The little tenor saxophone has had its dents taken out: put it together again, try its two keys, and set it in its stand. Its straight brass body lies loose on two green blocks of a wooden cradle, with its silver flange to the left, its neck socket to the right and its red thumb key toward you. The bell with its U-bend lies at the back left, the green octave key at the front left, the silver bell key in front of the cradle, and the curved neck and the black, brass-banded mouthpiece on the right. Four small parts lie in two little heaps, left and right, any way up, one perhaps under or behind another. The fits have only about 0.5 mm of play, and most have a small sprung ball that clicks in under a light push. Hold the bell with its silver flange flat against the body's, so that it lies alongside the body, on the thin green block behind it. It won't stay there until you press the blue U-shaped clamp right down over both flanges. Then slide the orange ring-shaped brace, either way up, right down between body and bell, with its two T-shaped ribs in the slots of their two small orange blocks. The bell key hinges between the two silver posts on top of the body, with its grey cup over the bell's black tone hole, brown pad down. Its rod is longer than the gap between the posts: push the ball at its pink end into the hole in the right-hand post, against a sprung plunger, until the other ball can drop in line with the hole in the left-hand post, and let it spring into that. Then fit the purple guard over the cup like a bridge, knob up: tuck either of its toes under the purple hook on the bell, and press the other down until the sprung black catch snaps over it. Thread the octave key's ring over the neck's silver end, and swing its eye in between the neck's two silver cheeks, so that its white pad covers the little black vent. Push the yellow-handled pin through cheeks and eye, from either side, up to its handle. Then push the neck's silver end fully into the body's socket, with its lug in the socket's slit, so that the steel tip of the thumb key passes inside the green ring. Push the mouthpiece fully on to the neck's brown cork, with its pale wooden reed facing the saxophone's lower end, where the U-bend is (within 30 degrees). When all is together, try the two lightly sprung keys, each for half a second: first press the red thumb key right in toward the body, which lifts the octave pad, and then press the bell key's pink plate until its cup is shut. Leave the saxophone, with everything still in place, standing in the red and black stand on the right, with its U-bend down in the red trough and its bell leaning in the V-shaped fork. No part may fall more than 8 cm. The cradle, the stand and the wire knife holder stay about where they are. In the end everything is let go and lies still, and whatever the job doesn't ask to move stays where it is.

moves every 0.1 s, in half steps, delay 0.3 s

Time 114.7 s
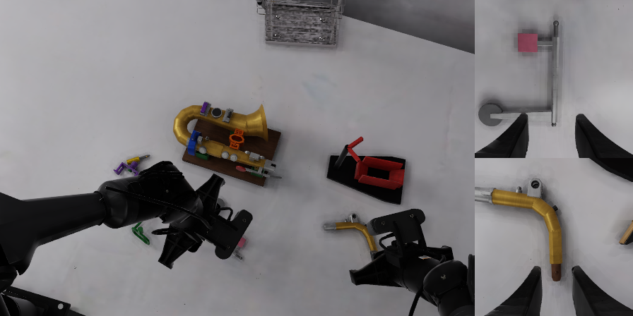C570 R562716288488592536597504524021 L486714297513599497448504415036

L499502496
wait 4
L509512495498500501489
L516522492498500501489
L523526492500500500494
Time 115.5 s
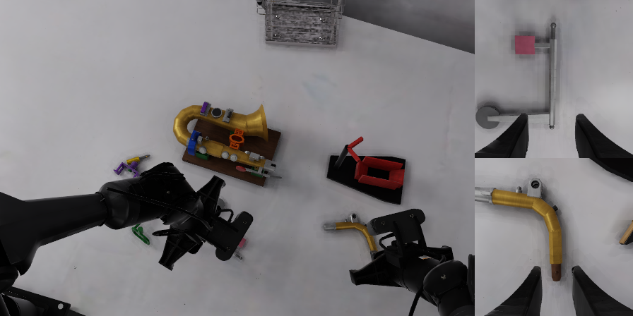C570 R562716288488592536597504524021 L486715296513599496448504415036

L527520497
L528512501
L525508504502498495500
L521510505
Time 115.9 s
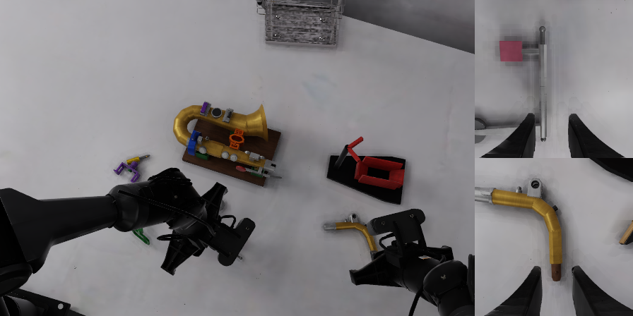C570 R562716288488592536597504524021 L486719294511599494447501415025

L517510507
L517512507
L515508505
L515504505
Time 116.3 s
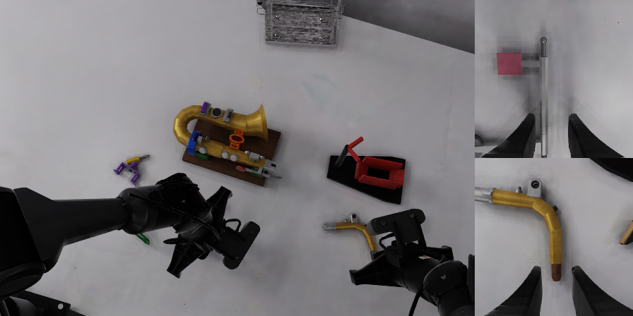C570 R562716288488592536597504524021 L488722294511599494447501415025

L512498504
L510498505
L510498505
L510498505
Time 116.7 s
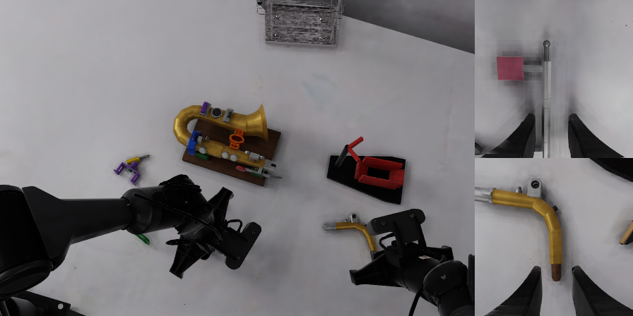C570 R562716288488592536597504524021 L489723294511599494448501415025

L510498505
L508498504
L505498502
L503498503
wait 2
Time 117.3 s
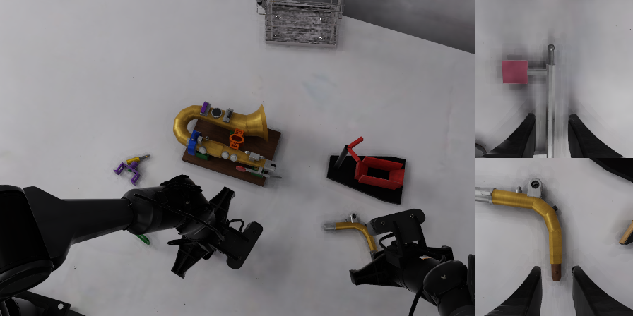C570 R562716288488592536597504524021 L490723294512599495448502415025

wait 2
L500500500500502500476
L498500501500500500476
L500500500500500500489
L498500501500500500495
L498500501500500500495
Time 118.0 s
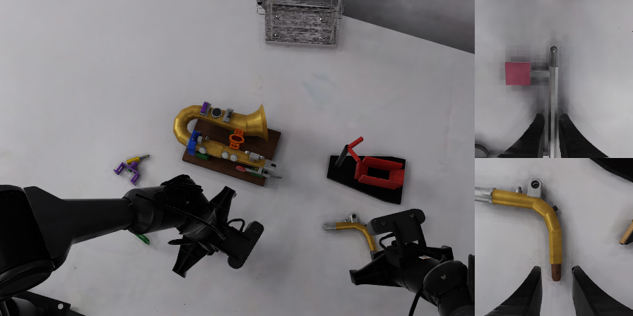C570 R562716288488592536597504524021 L490723294513599495448503415009

L500500500500500500495
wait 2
L495478504
L492458507501498502495
L491432535506494504495
L490414563511490507495
L487412589516486509495
L484416599519484510495
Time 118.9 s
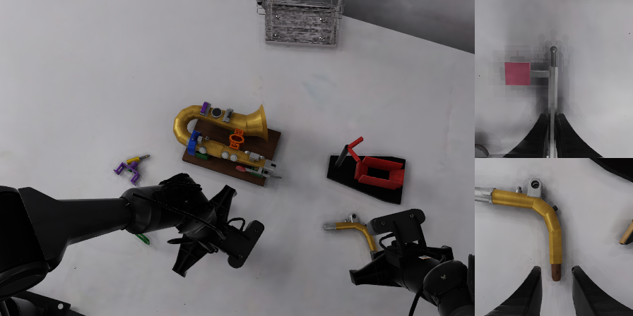C570 R562716288488592536597504524021 L490720295513599496448503415006

L483432597517486511495
L483444591516486509495
L484458580514488510495
L482476576512488511495
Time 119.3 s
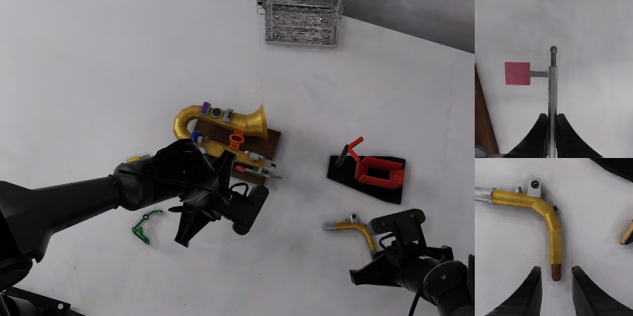C570 R562716288488592536597504524021 L491708308511599504453508412006

L482488570510488511495
L484492563510488509495
L485494554509490507495
L488494543508492506495
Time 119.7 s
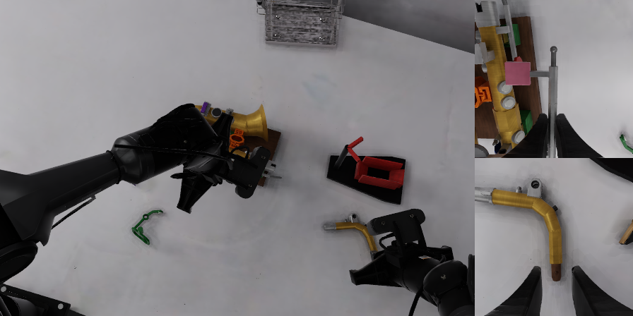C570 R562716288488592536597504524021 L490701321507599512458514410006

L494500532506494506495
L500504523506494506495
L501506521504496505495
L502506516504496505495
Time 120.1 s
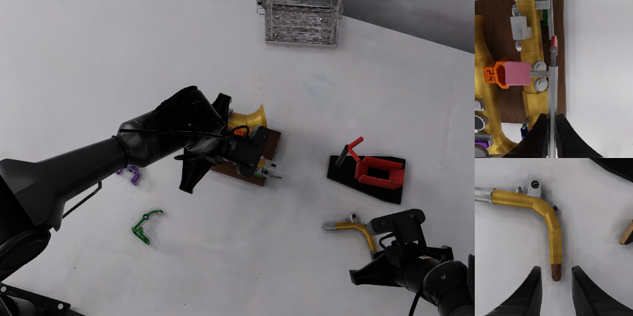C570 R562716288488592536597504524021 L489700329505599516462517409006

L503506516504496505495
L503506516506496504495
L503504514505496502495
L500502511
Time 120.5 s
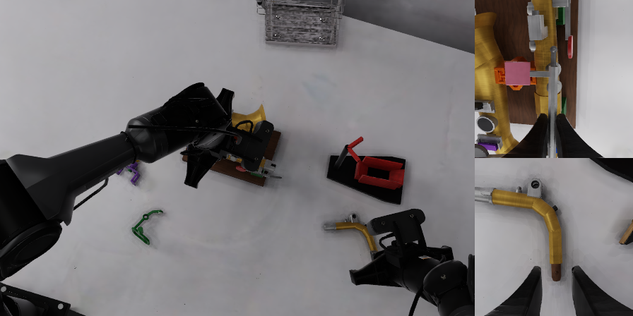C570 R562716288488592536597504524021 L491702332503598518463518409006

L498498507
L498496505
L498496505
L495498504
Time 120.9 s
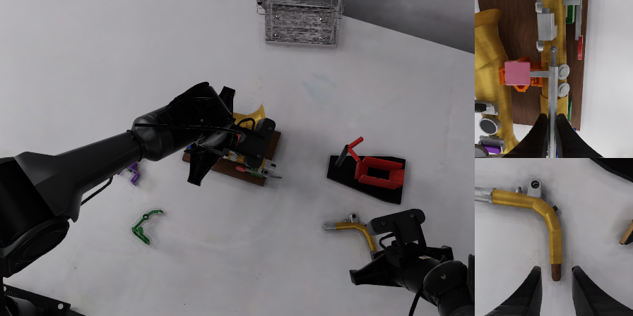C570 R562716288488592536597504524021 L491703333502598519465519408006

L495496504
L497498503
hold
hold
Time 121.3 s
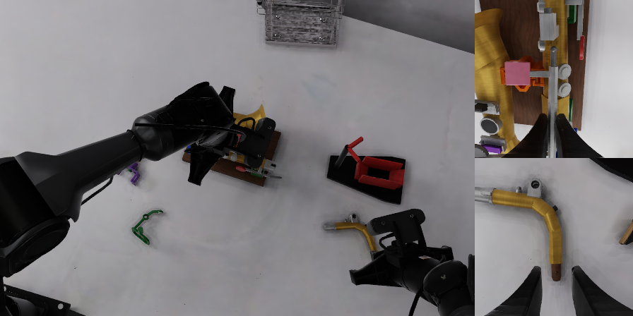C570 R562716288488592536597504524021 L491703334502598520465519408006

hold
hold
L504498499
L508498497
